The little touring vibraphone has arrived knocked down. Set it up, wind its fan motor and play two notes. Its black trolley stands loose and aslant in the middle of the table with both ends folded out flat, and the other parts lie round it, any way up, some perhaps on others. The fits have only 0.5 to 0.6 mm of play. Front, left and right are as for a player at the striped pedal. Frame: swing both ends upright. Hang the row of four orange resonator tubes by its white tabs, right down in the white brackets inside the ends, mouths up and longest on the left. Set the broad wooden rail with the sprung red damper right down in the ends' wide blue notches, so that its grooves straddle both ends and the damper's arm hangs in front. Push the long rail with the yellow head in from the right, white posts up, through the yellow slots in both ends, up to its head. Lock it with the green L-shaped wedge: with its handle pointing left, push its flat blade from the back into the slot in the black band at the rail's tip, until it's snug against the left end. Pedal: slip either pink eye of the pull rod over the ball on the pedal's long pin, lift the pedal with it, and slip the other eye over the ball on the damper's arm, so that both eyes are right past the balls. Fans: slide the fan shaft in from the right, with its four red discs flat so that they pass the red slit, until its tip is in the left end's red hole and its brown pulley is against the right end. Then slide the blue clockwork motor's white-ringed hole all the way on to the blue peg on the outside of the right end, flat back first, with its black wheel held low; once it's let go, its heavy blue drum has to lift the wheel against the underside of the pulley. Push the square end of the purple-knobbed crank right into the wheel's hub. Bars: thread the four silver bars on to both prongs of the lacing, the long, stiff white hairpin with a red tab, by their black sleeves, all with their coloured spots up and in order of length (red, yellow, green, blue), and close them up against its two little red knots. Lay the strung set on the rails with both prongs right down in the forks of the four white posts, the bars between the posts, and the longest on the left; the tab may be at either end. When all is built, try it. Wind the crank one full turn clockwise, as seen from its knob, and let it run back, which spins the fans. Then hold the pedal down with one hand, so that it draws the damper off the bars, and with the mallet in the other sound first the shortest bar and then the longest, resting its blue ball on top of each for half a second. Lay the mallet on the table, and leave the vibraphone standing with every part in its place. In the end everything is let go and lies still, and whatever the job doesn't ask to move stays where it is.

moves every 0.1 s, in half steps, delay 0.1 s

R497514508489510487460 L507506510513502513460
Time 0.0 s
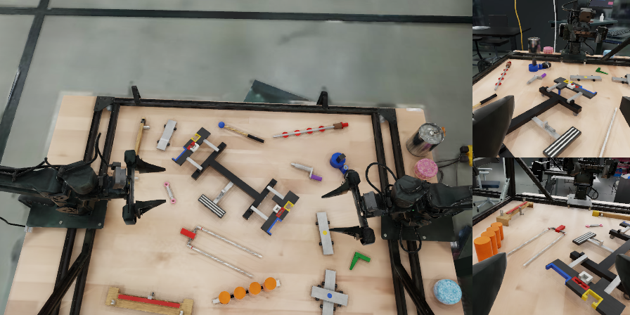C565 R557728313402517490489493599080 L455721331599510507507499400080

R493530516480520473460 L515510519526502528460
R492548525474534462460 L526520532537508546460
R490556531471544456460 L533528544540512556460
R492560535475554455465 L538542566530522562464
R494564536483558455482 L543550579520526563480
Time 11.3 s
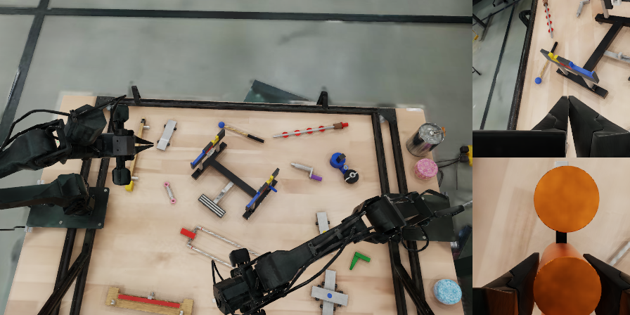C565 R501753268476597494476500597031 L448709353575558530500546411000

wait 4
R475498512490518507490 L504490502484488495540
R449496523481536513490 L508478503465476490540
R424490541469554522490 L512468507449462483538
R415486549463560524490 L514464507441458480518
R412480560460562527490 L517464509439456480506
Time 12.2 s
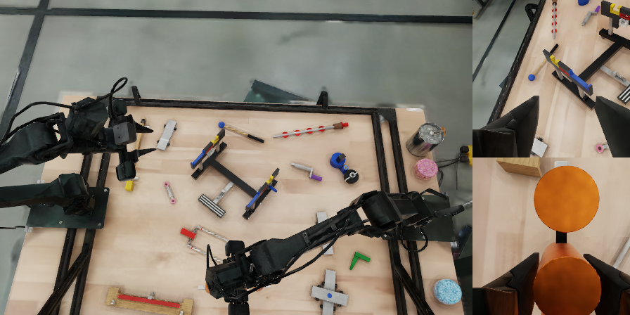C565 R490753274463592489502512599031 L450704354575560529520521404044

R412472564458562527490 L517462511439454480500
R420472569456560527490 L519464511439454480500
R423466575454558529490 L519466511437454482500
R429460583452554529490 L519466511437454482500
R433454588450554529490 L519466511439454482500
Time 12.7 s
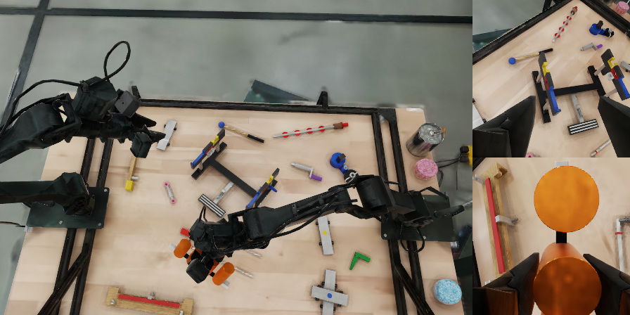C565 R469747291435575486543551575031 L455696357573564525556467424047

R442450594448550531490 L521468513439454482500
R446446600446548533490 L521470515439452482500
R457440605444544536490 L521472515439452482500
R465434608442542536490 L521472515439452484500
R477434614442538538490 L521474517439452484500
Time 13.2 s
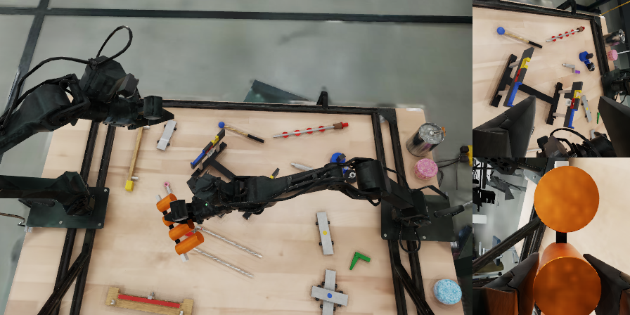C565 R455734316412548491545587521031 L460688361572566522569431480047

R485430615444534540490 L521474517439452484500
R497428614445528542490 L523476517439450484500
R507426612445524542490 L523476517439450486500
R519428611447520543490 L519480519441452488500
R529426608449516545490 L519480519445456487500
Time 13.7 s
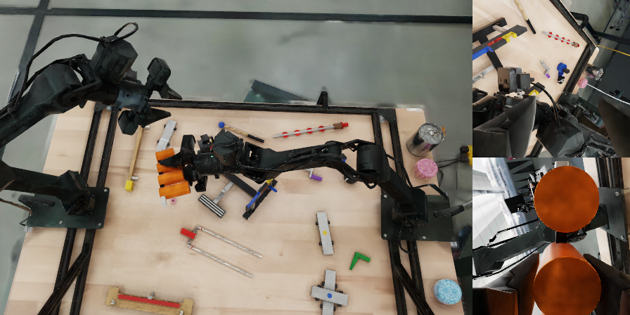C565 R453717345401513504511594467031 L466682365571568519554430547047

R541424606451510545490 L517486513457464489500
R548426601453506545490 L513490511465472492500
R558430593459504545490 L506494506482486497500
R561434584463500544490 L500498502494496498500
R554448565472498534490
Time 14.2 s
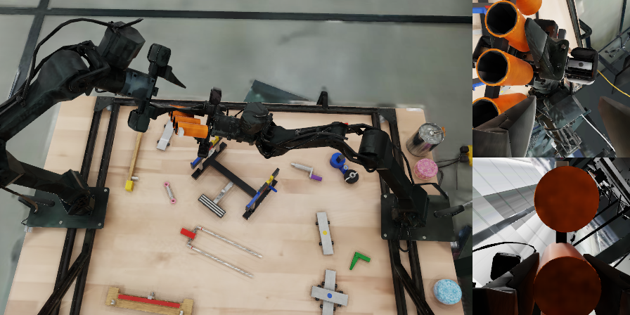C565 R464699371404478515474569433031 L469680368571568517534446576047

R545460547478496527490
R523482521489498513490
R508494505
hold
hold
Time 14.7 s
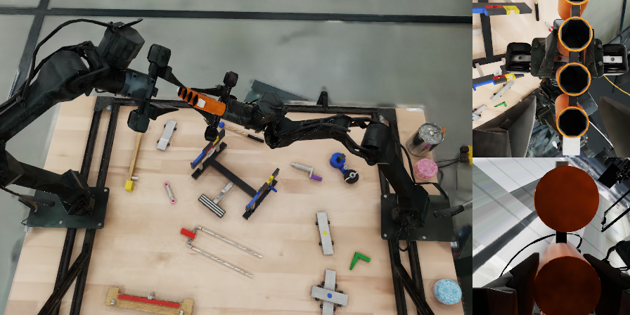C565 R471692379408466518465555425031 L469680368571568517535445576047

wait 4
L517512511
L533524522500504498500
L537532520
L533528514
L528526506
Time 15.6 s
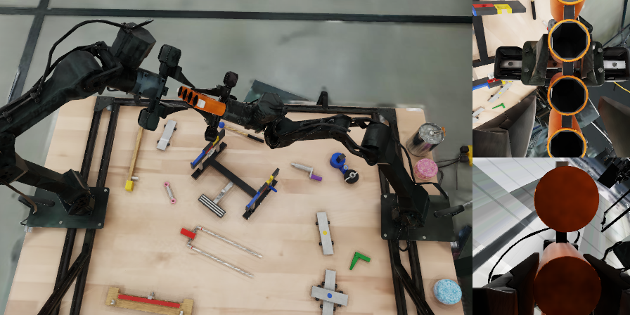C565 R471692379408466518465555425031 L474684371572568515536445575047

L528528506
L516518505
L506506504
hold
hold
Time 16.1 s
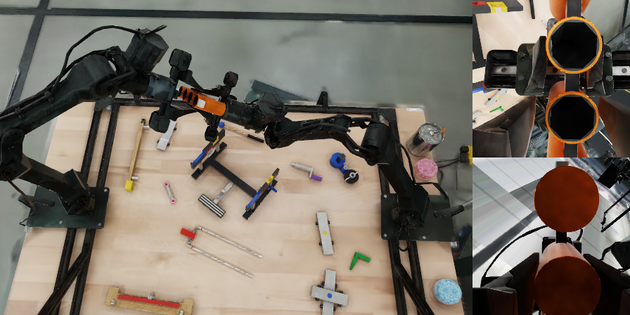C565 R471692379408466518465555425031 L479688372572568515536445575047

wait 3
L500502500500502500460
L500500498500502498460
L500500500500500500466
L500500500500500500470
L500498500500500498470
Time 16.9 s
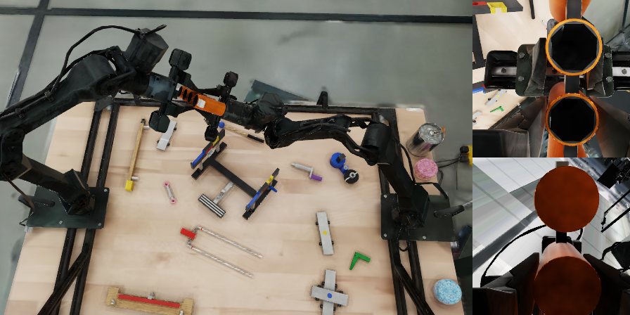C565 R471692379408466518465556425031 L479688372572568515536445575031

L498502500500500500470
hold
hold
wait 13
R500500500500500500518
R498502500500500500518
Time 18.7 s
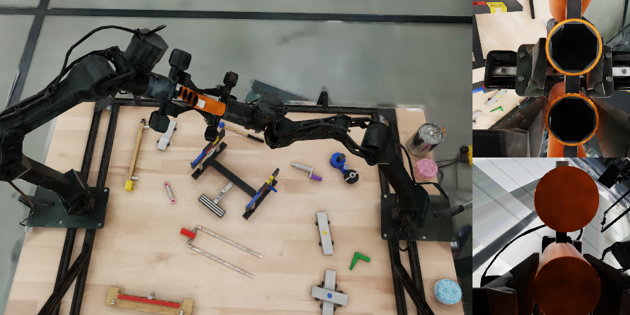C565 R471692379408466518465556425031 L479688372572567515536445575031

R500500500500500500516
hold
hold
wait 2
R528512496
R558522490
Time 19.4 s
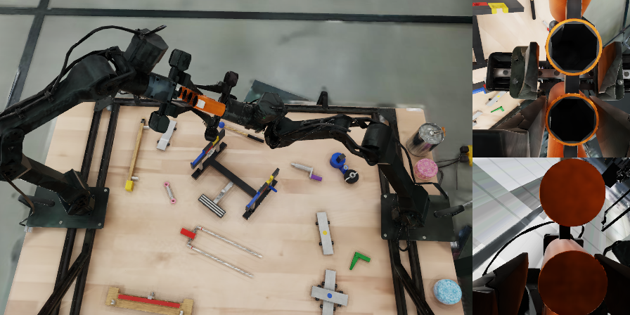C565 R472692379408466518465556425048 L478689372572568515536445576031

R571544512507504488500
R570554534514508473500
R572570560523510456500 L508508497512516507490
R573576572525510448500 L514516495525530514490
R580578567523506448500 L520526493537546520490
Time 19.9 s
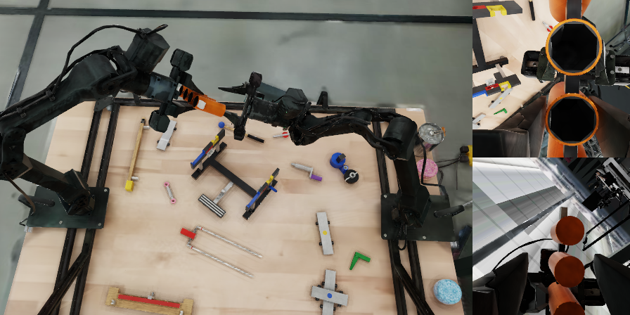C565 R489704386403484519475570433048 L479689372571569514542442570031

R588578557519502449500 L523530489543556521490
R597576542515498453500 L523534489546562523490
R604572531513494457500 L523534489544562523490
R611566511510490461500 L523534487541562521490
R616558499508488465500 L523534487541564519490
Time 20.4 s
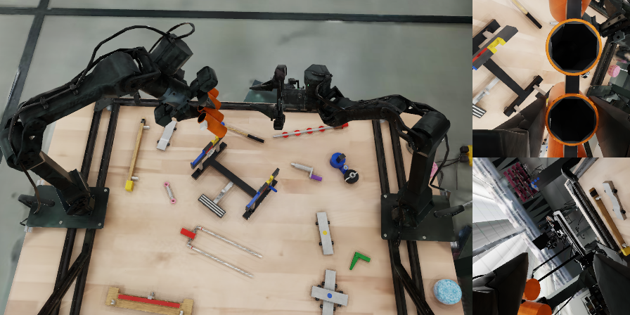C565 R514723398404520518507582444048 L485697369563577505576437516031

R589516450526476474500 L521534487541566517490
R560476408543464481500 L519534485539566516490
R545458385551458489500 L519536483537568516490
R545460385552458491500 L519536485535568516490
R547470383552458495500 L517536483535570514490
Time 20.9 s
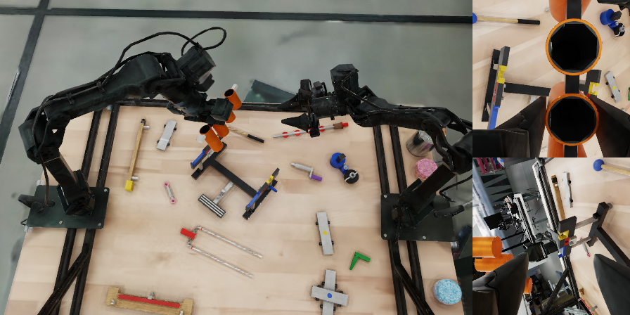C565 R532721380406535502533591476048 L490706365553585497573453451031

R551474383550456499500 L517536483533570512490
R547490383548456499500 L517536481531572512490
R537502383546458499500 L515536483529572510490
R490540402535468490500 L513538481529574508490
R447570423525478480500 L513538481527574508490
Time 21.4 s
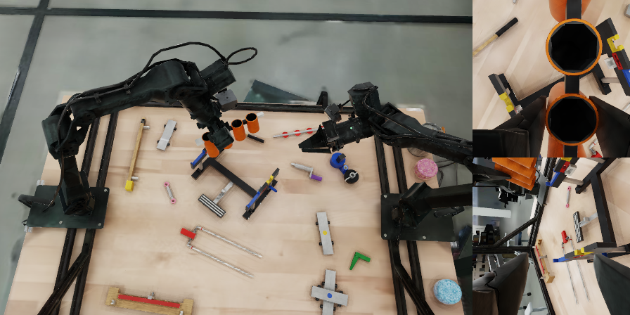C565 R542718351410539482534590528048 L494715361541591490530477408031

R434578434523484477500 L511538479525574508490
R442576432523484479500 L511538479523576509490
R458558441517486485500 L509538479520576507490
R469544452515490491500 L509536477518576505490
R486522475508496496500 L509536481516568503490
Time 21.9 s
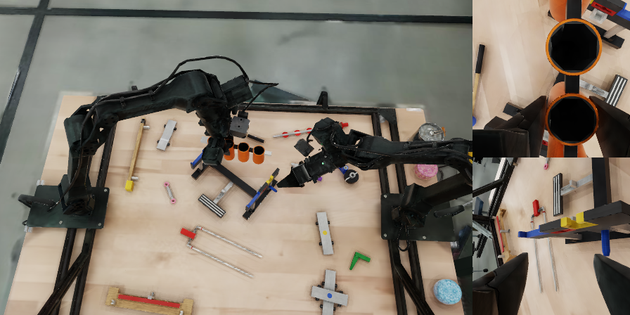C565 R529735334421557478542577549048 L496724356528595484466494406031

R496510492 L507534484512560503490
L503544490508536501490
L502554496504518502490
L500560500
L500554500
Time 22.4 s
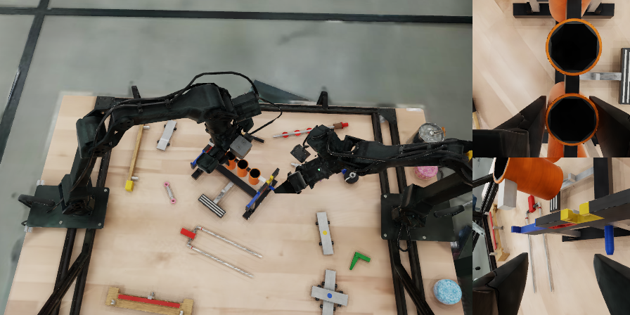C565 R528737332422559479542575551048 L497735353521596482435500424031

L500532500
L498514498
hold
hold
hold
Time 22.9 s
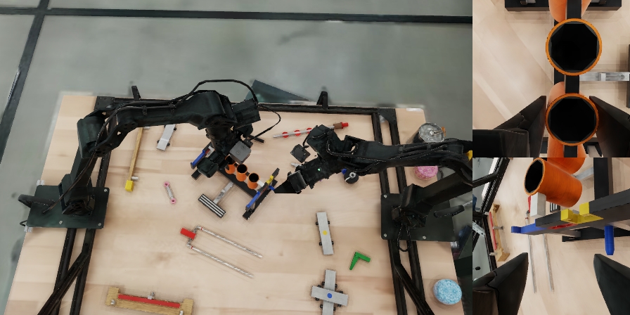C565 R528737332422559479542575551048 L497740353520596482435499424031

hold
hold
hold
L498500502
L494500506
L496500504
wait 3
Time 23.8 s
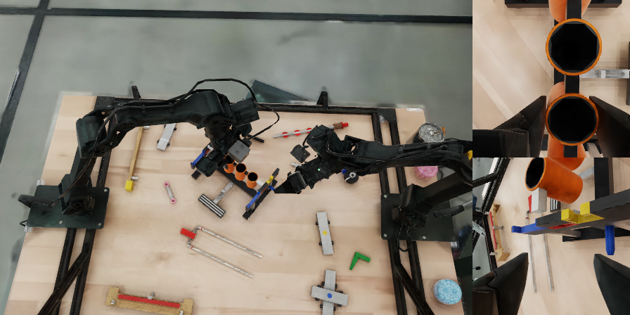C565 R528737332422559479542575551048 L496740353520596482435499424031

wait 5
L500506502
L500508502
L500510500
L500510500
L500510500
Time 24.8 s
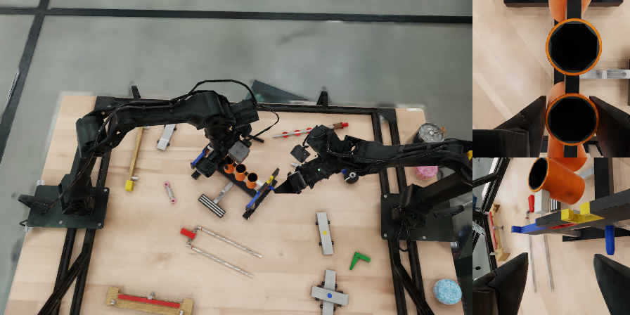C565 R528737332422559479542575551048 L496742353520596482435500424031

L500512500
L500508500
L500510500
L500510500
L500512500
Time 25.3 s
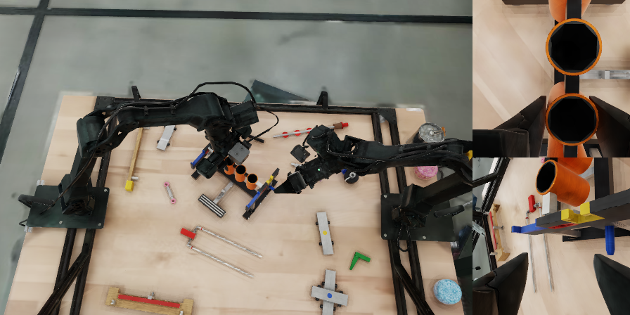C565 R528737332422559479542575551048 L497744353520596482435500424031

L500510500
L500510500
L500510500
L498514500
L500510500
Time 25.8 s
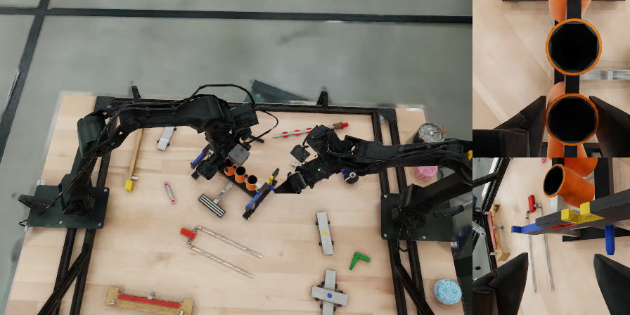C565 R528737332422559479542575551048 L496746353520596482435500424031

L500508500
L500510500
L500512498
L500510500
L500510500
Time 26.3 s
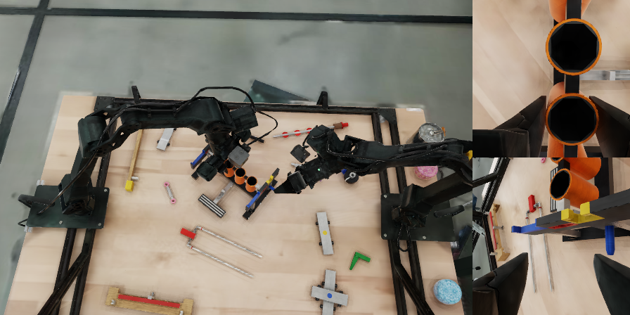C565 R528737332422559479542575551048 L496748353520596482435500424031

L500510500
L500512500
L500510500
L500506500
L500504500
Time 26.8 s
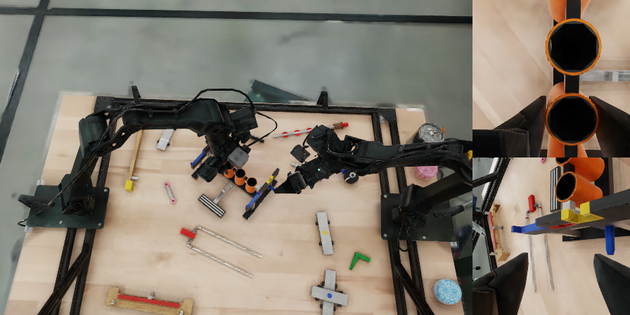C565 R528737332422559479542575551048 L496750353520596482435499424031

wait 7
L500500500500498500514
L500500500500498500506
L500500500500500500505
hold
hold
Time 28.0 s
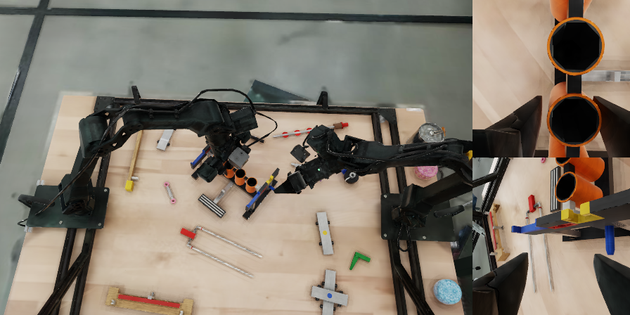C565 R528737332422559479542575551048 L496750353520596482435500424037

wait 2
L494472506
L489444511
L489434489498498502500
L491444460497494508500
L499470418493490512500
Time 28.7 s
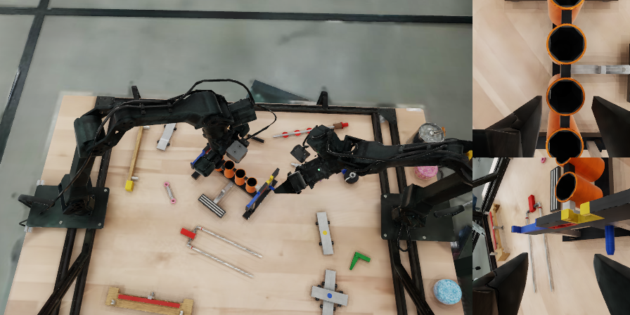C565 R528737332422559479542575551048 L495742354520596482435499424037

L501490390493486516500
L496502376493486520500
L492500378495484520500
L482500381497484520500
L476498381499484520500
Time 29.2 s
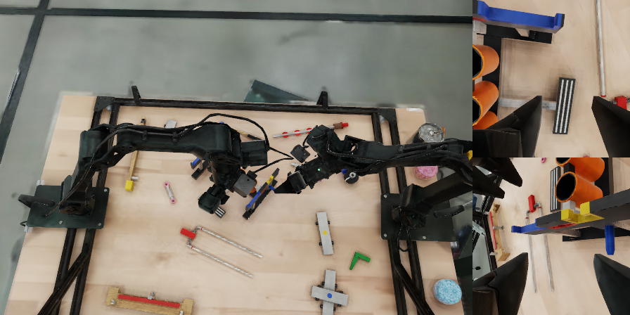C565 R528737332422559479542575551048 L494738325506598479446486417037

L466502382501484520500
L462502382503484518500
L455512389507484520500
L451522391509484521500
L445528397511484521500
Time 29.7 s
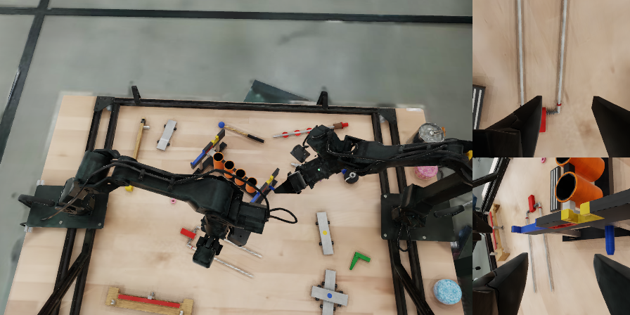C565 R528737332422559479542575551048 L484740295492598483461481410037

L439528398513484519500
L432528402515484517500
L426528406517484515500
L425526417519484513500
L427526426519486511500
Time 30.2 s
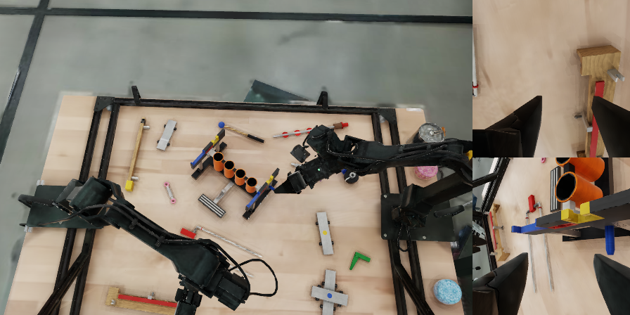C565 R528737332422559479542575551048 L468747271479598494476489403037

L440518444514488507500
L451514459512492505500
L475506482506496504500
L492502495
hold
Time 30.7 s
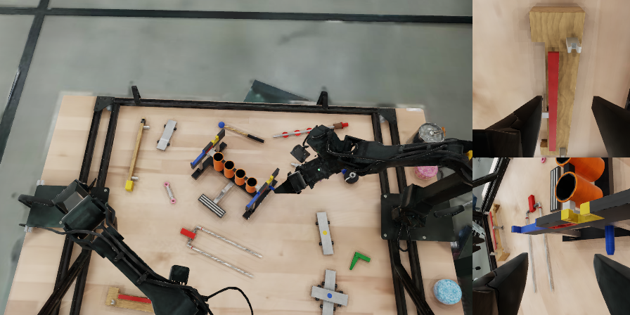C565 R528737332422559479542575551048 L456750260474597503484499401037

hold
hold
hold
hold
hold
L492524501502500500511
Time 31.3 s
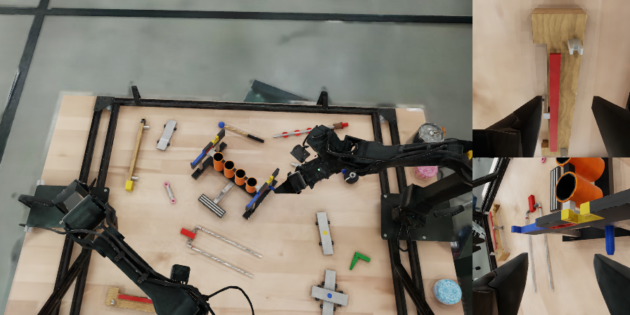C565 R528737332422559479542575551048 L456750260474597503484499401037

L484550503502500500511
L482556503502500500508
L486548503
L488542503
L490542503
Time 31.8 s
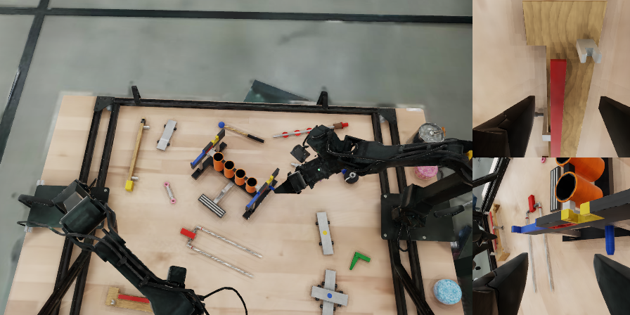C565 R528737332422559479542575551048 L452761261474596505483500401048

L496522500
L498508500
hold
hold
L500500500500500500460
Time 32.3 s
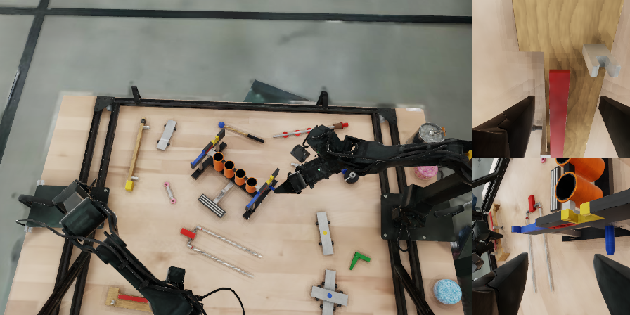C565 R528737332422559479542575551048 L452765261474597504483500401048

L500500500500500500460
L500500500500500500465
L500500500500500500469
L500500498500502500469
L500500500500500500469
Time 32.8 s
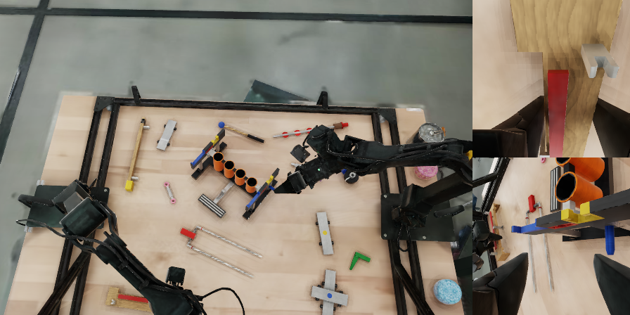C565 R528737332422559479542575551048 L452765261474597504483500401033

L500474500
L498446500
L500434502
L500440502
L500466500
L500486500
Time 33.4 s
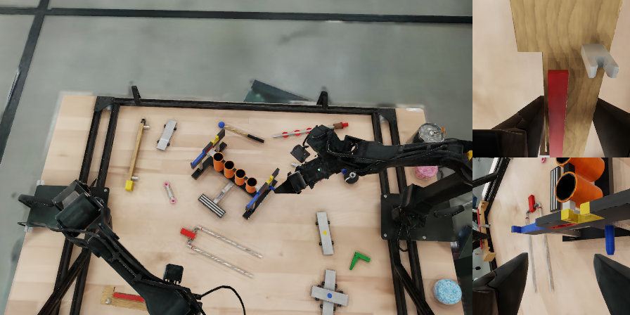C565 R528737332422559479542575551048 L451753261474596505483500401033

hold
hold
hold
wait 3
L517484519502480498490
L533468540502460496490
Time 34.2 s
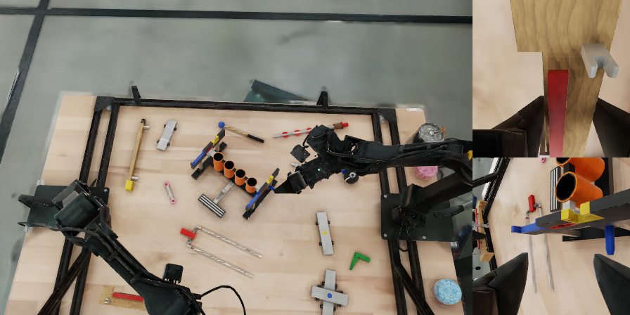C565 R528737332422559479542575551048 L452752262474597504485500401033

L546452565504440496490
L549444579504430496490
L546440587504424496490
L540442588504424496490
L537454586502424498490
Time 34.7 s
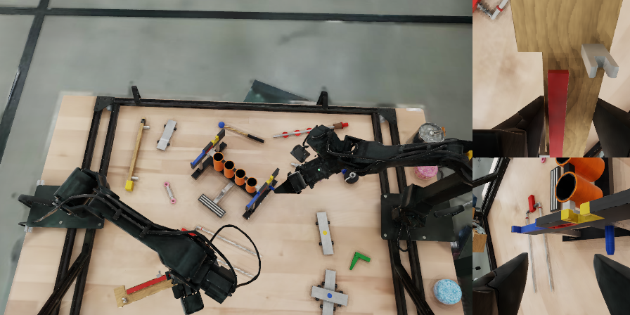C565 R528737332422559479542575551048 L463741277479598496533503406033

L539464582502424498490
L539478580500424498490
L539484578498424496490
L537486578496424496490
L533486582496424496490
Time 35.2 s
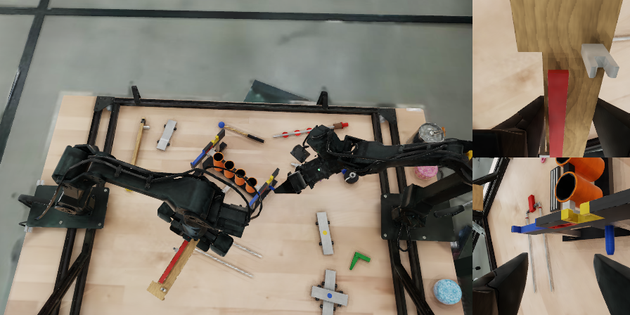C565 R528737332422559479542575551048 L473732300488598485588503452033

L529484584496424496490
L526486587496426498490
L522484589494424498490
L518484589494424498490
L516488591492424497490
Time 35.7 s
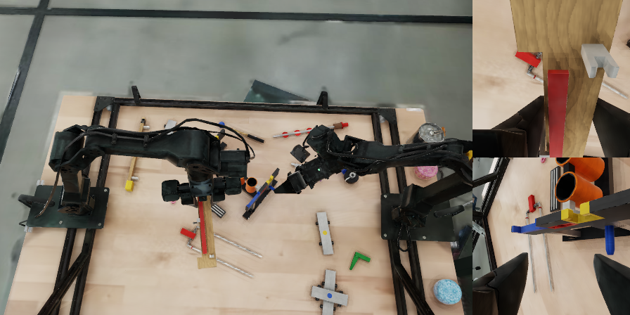C565 R528737332422559479542575551048 L480728321502598479599501516033

L514492593492426497490
L522506597494432496490
L528518598496436494490
L525528575496454494490
L515532553496470498490
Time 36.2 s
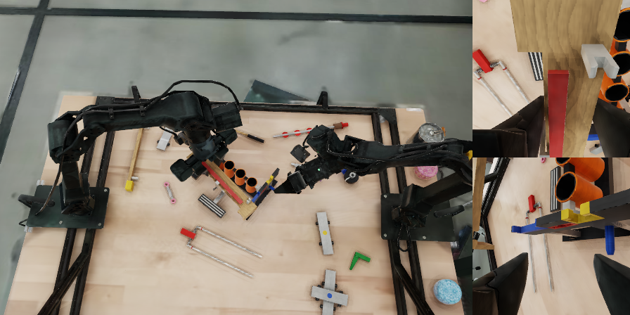C565 R528737332422559479542575551048 L485728343517597481575500566033

L507540522498486500490
L503544508
L500528500
L500510500
hold
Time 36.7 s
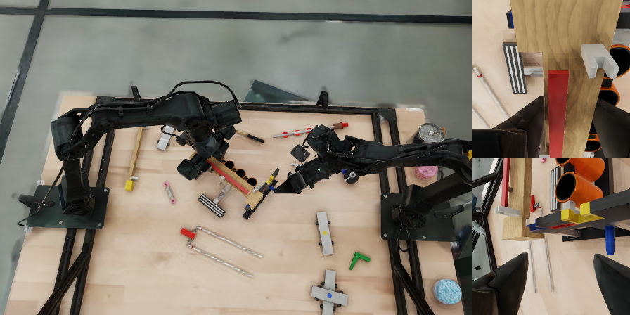C565 R528737332422559479542575551048 L486737349520596482565501576033

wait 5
L500504500
L500508500
L500508500
L500508500
L500510500
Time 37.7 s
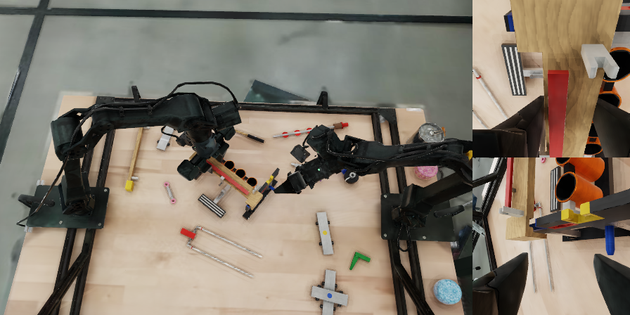C565 R528737332422559479542575551048 L486739349520596482565500576033

L502508500
L500510500
L500510502
L500510500
L502512498
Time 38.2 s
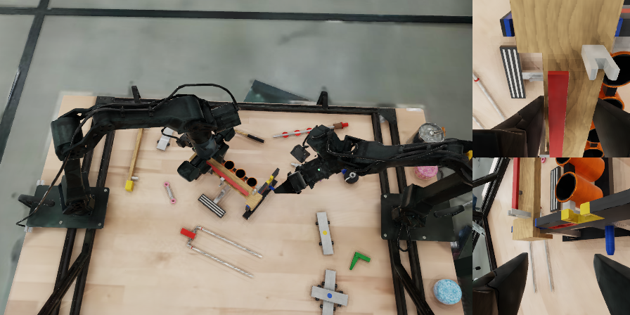C565 R528737332422559479542575551048 L486740349521596482565500576033

L500514500
L500500500
hold
hold
hold
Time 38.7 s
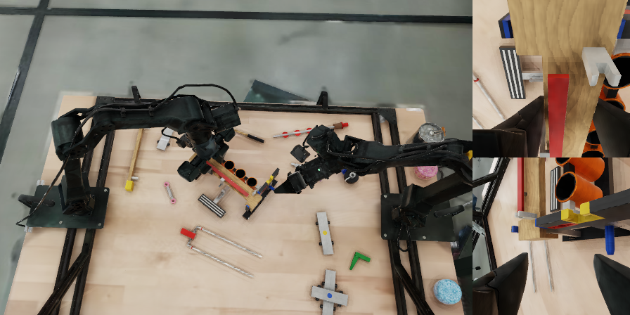C565 R528737332422559479542575551048 L486741349521596482565501576033

hold
L500502500500500498490
hold
L500500502498500496490
hold
L500500500498500498490
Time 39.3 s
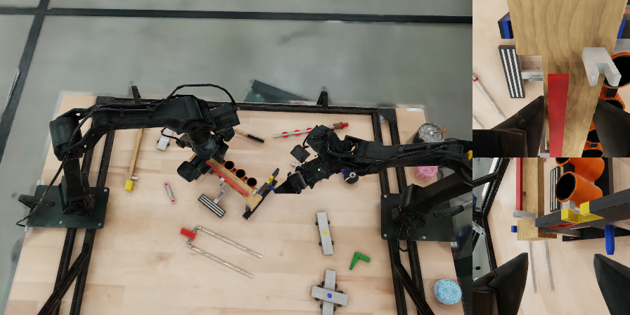C565 R528737332422559479542575551048 L486741349522596481565500576033

L500500498498500498490
L500500500498500496490
hold
L500506500
L502510500
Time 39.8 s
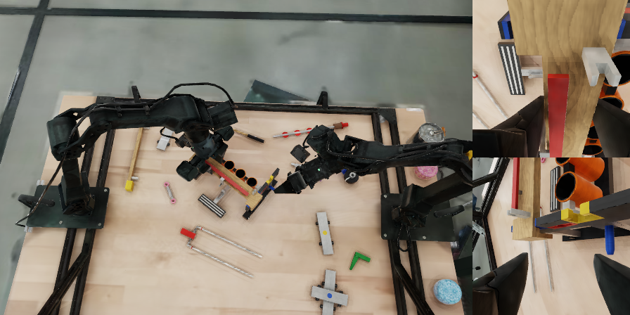C565 R528737332422559479542575551048 L486740349525595480565499576033

L500512500
L498514500
L500516502
L500500500
L500500500500500500490
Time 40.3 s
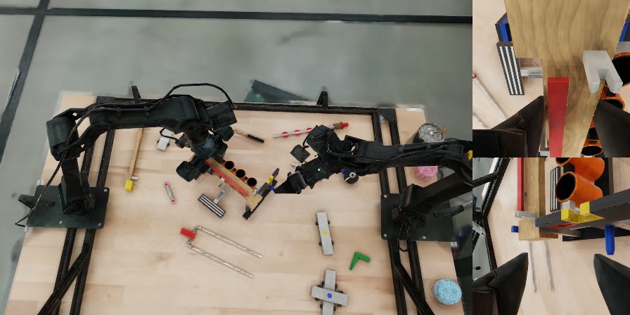C565 R528737332422559479542575551048 L486741349525595480565499576033

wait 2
L500504502
L500504500
hold
L500502500498500498490
hold
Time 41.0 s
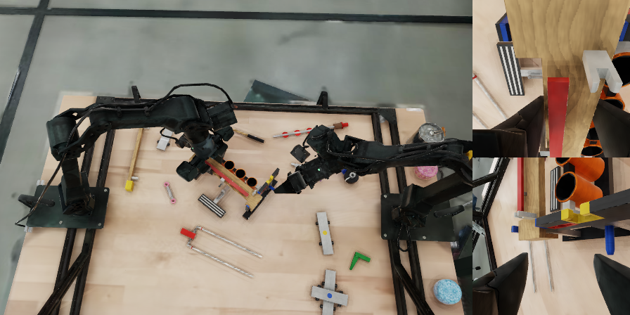C565 R528737332422559479542575551048 L486741349525595480565499576033

L502500500496500498490
hold
L500498500496500498490
hold
L500502500496500498490
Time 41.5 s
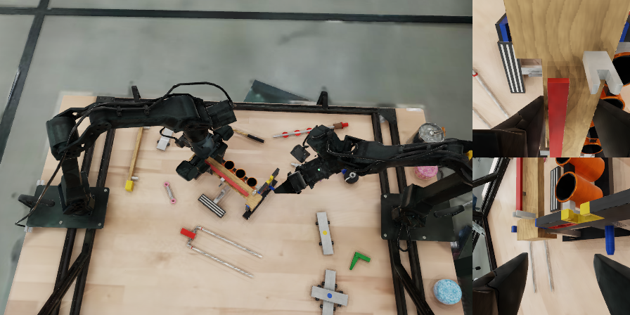C565 R528737332422559479542575551048 L486741349526594478565500576033

L500506502
L500510500
L500512500
L500514500
L500516500
